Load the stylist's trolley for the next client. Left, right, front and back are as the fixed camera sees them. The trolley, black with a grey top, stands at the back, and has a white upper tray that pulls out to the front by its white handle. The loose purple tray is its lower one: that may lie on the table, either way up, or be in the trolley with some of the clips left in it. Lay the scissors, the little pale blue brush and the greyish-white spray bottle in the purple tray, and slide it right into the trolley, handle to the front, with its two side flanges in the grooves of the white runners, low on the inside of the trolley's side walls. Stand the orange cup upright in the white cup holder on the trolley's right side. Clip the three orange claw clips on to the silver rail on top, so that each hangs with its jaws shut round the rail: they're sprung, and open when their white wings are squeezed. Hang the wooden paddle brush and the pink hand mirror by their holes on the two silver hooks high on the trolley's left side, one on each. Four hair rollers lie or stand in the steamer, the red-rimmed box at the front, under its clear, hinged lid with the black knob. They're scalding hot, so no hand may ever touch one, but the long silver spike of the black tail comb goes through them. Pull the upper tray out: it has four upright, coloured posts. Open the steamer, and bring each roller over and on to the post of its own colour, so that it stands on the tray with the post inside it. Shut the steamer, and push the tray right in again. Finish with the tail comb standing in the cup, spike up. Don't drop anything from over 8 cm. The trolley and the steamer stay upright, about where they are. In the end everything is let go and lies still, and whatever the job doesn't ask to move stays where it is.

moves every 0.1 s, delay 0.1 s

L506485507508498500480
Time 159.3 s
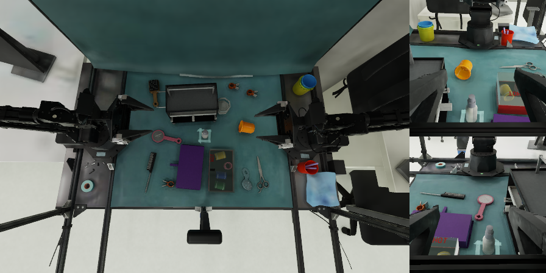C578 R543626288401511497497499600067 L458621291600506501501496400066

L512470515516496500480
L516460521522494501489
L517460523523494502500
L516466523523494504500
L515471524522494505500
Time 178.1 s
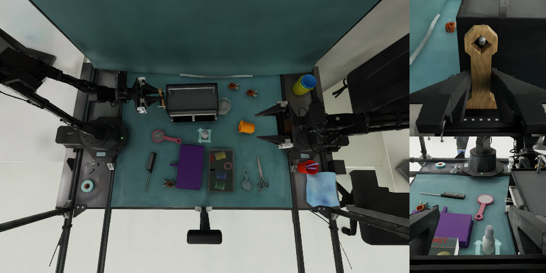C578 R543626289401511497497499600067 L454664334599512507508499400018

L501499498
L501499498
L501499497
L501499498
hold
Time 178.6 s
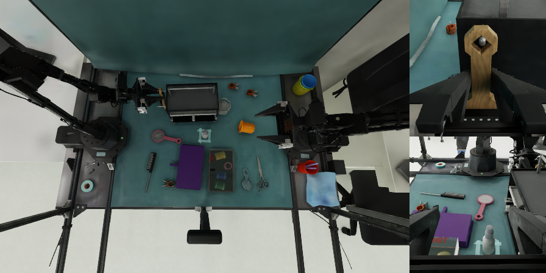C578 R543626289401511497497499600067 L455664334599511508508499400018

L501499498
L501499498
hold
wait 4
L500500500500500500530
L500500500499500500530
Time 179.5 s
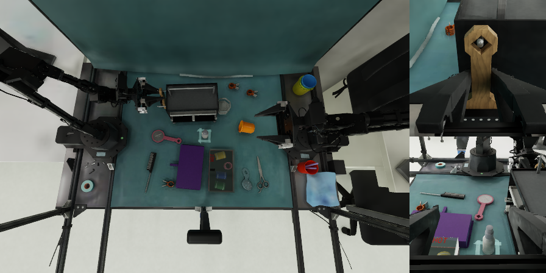C578 R543626289401511497497499600067 L455664334599511507507500400021

L500501500499501501522
hold
hold
hold
hold
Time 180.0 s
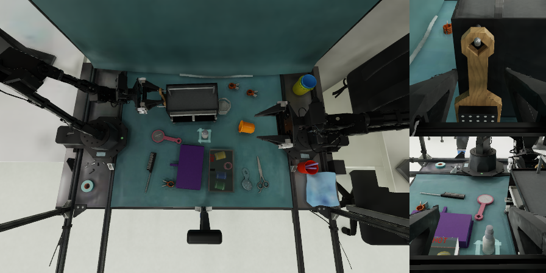C578 R543626289401511497497499600067 L455664333599512506506500400046

L485498501
L470496499
L470495501
L476491497499499502500
L481484492500501504500
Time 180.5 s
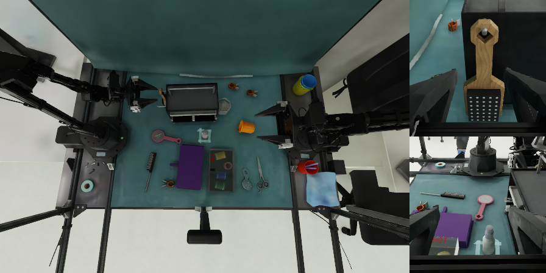C578 R543626289401511497497499600067 L447662334599512507507501400046

L489480490500501507500
L496479491501500509500
L502478489501501511500
L505477488502502512500
L507474488503502515500
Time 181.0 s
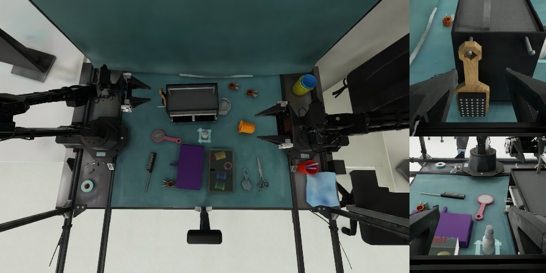C578 R543626289401511497497499600067 L444652329597524505505500400046

L509473488503502517500
L510474487504503519500
L510476487505503521500
L511481488505503521500
L512485488506503521500
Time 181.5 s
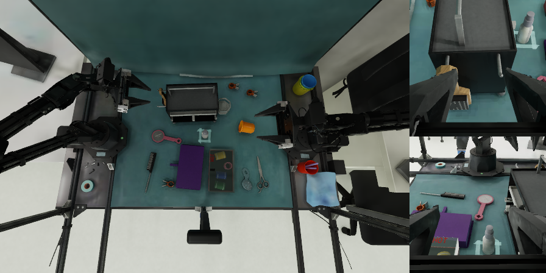C578 R543626289401511497497499600067 L448642321587550501501501400046

L512491487506503522500
L512493487506503522500
L513497487506504521500
L514499488506504521500
L514502487505504521500
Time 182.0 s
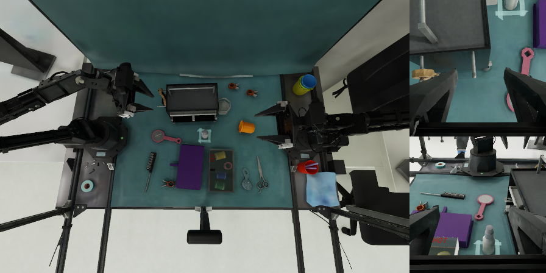C578 R543626289401511497497499600067 L452640313564577500496503400046

L515502487505504521500
L515504486504504522500
L515504486504504522500
L515507485504503521500
L515509484504503521500
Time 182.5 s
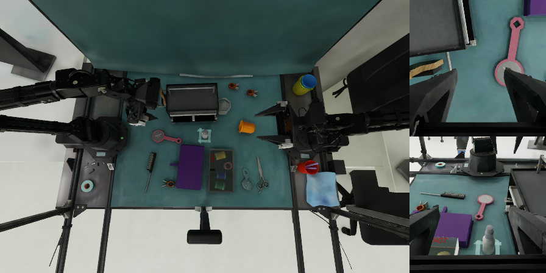C578 R543626289401511497497499600067 L456643305533594500490504401046

L516514483503504521500
L515518483503504521500
L515526483503503521500
L515530483503503520500
L512521489502502513500
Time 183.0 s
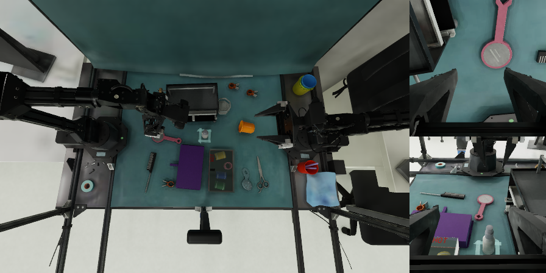C578 R543626289401511497497499600067 L460652297499600502485502401046

L511522490502502511500
L511528490502501511500
L511532489501502512500
L509519492501502507500
L508516494501501505500
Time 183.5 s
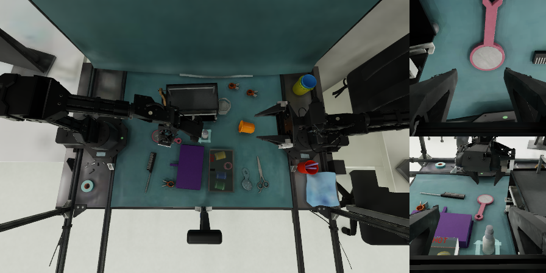C578 R543626289401511497497499600067 L463664293478598504482500402046

L508516495501501504500
L507517495501501504500
L507515496501501503500
L507512496501501502500
L507509497501501501500
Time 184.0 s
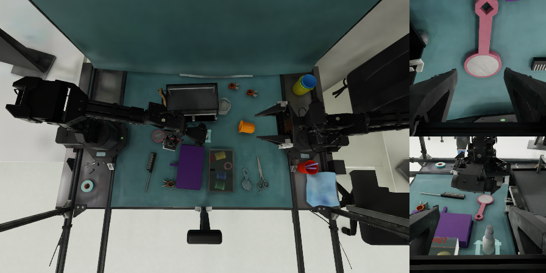C578 R543626289401511497497499600067 L464672291470595505481499402046

L507507497500501501500
L506507497
L506507497500501501500
L506507497
L506504497
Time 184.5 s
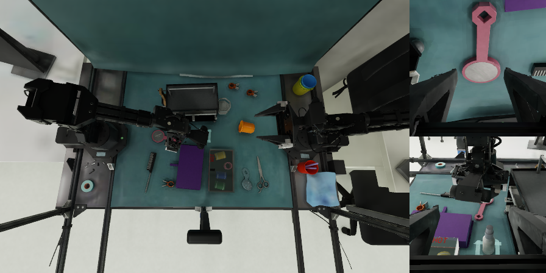C578 R543626289401511497497499600067 L465676290466594506480499402046

L506501498
L505499498
L505500499
L505500499
L504499499
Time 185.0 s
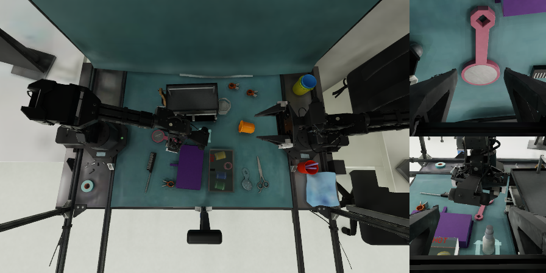C578 R543626289401511497497499600067 L465677289466594506480499402046

L503499500
hold
hold
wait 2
L496511501
L492522501
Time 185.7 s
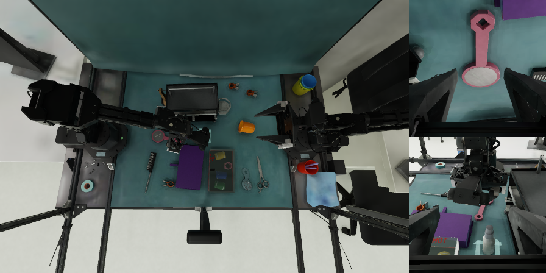C578 R543626289401511497497499600067 L466677289467594506480499402046

L490519501
L490519501501500502500
L489520501
L488521501
L490514500
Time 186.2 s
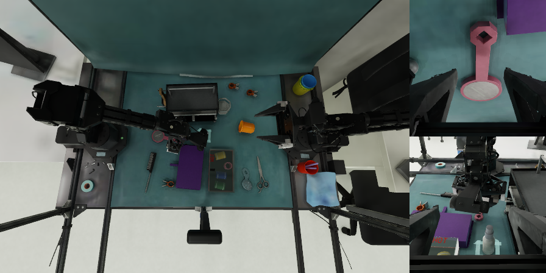C578 R543626289401511497497499600067 L464684290468594506480500402046

L491512500500501502500
L491512500
L491512501
L491511500
L492510500
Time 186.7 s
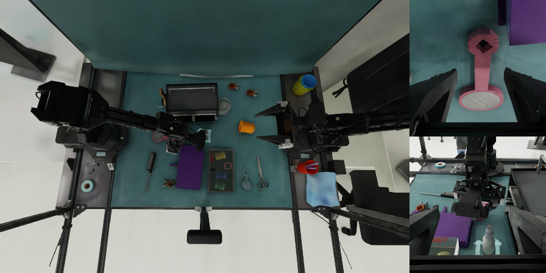C578 R543626289401511497497499600067 L463689290468594506480500402046

L492510501
L492510501
L492508500
L493505500
L493503500
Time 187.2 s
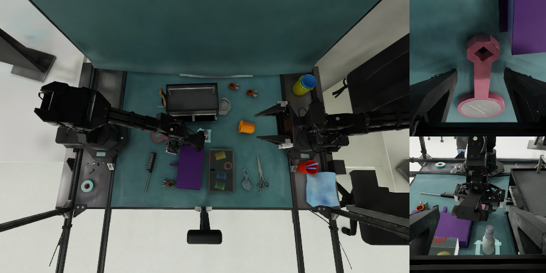C578 R543626289401511497497499600067 L462692290468594506479500402046

L493503500
L494502500
L494502500
L496502501
L497501500
hold
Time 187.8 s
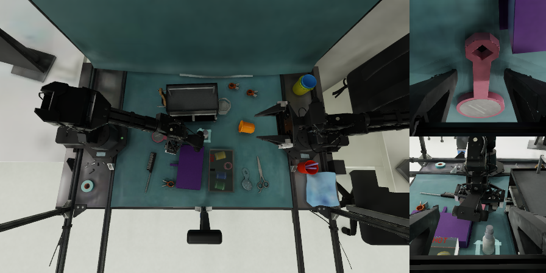C578 R543626289401511497497499600067 L461693290467594506479499402046

hold
hold
hold
L500500500500500500460
L500500500500501500460
L500500500500501500469
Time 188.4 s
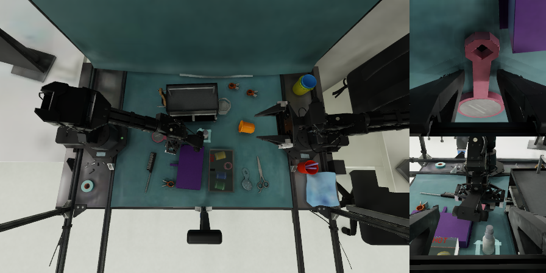C578 R543626289401511497497499600067 L460693290466594507479499402023

L500500500500501500486
L500500500500500500486
L500500500500500500486
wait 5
L500485499500501499490
L500470498
L499454492498503493490
L500445486497505488490
